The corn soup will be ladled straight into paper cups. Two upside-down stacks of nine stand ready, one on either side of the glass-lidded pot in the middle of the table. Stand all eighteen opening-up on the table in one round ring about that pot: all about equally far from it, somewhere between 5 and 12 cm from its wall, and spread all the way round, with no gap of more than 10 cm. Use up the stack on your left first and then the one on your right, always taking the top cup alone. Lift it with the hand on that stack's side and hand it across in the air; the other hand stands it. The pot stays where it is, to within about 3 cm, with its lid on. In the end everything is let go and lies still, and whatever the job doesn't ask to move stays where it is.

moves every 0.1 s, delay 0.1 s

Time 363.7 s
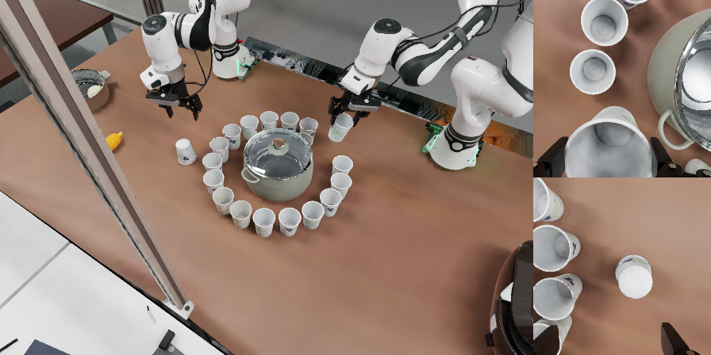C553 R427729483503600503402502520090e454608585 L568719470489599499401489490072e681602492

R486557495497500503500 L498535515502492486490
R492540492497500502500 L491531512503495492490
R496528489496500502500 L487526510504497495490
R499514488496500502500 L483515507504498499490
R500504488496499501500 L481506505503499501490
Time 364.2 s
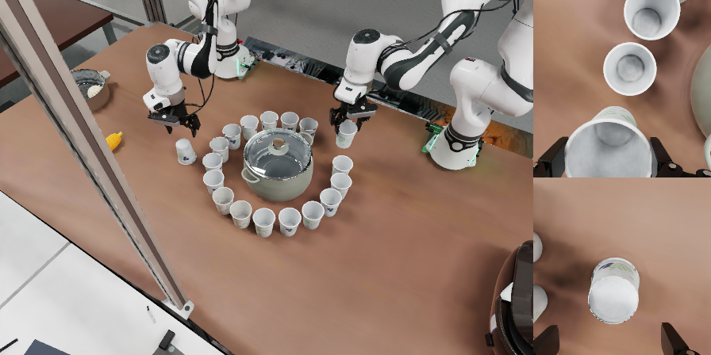C553 R424747484501600504402500520090e457612576 L572731473504600499401503483072e673602489

R500499489496499501500 L481501505
R499496489495500501500 L482498504
R499496489495500501500 L482497504
R499496489495500501500 L482497504
R500497492497500501500 L484499504
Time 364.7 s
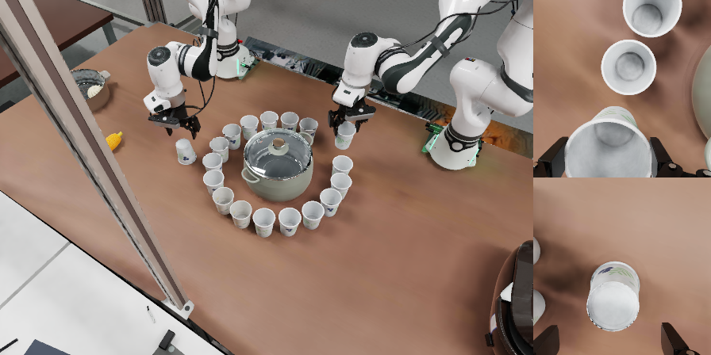C553 R423747482501600502402500520090e457613574 L570731473503600499402502483072e670601487

R501498496 L489501504
R501498498 L494502502
L498502501
hold
hold
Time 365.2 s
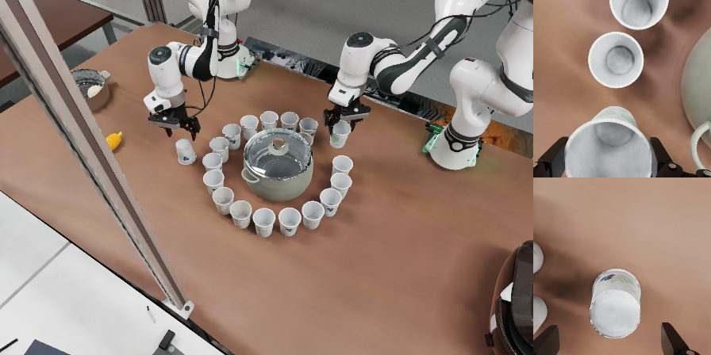C553 R423747481500600501402500519090e457613574 L567731474502600501402502483072e668601485

L502498499
L502498499
L502498499
L502498499
L502498499
L502498499
L502498499
L502498499
L502498499
L502498499
L502499499
L503500499
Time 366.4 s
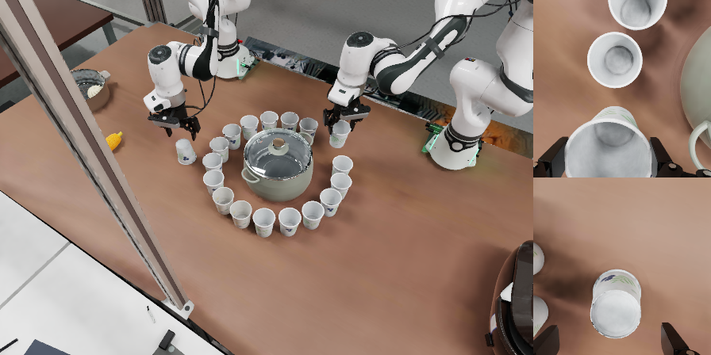C553 R423746481500600500402500520090e457613575 L567731474501600501402501483072e668601485

L503501500
L504502500
L503502500
L502501500
hold
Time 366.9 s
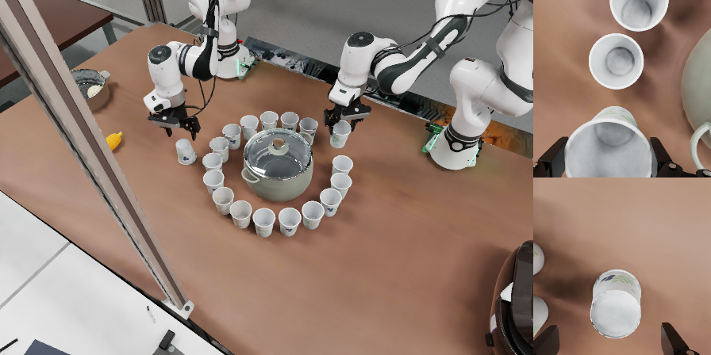C553 R423746481500600500402500520090e457613575 L567731474502600500402502483072e668601485

hold
R499502501 L500508501
R499504500 L500516501
R498509499 L499530501
R496513497 L497542502
R496518496 L495549503
R494522494 L493552505504500500490
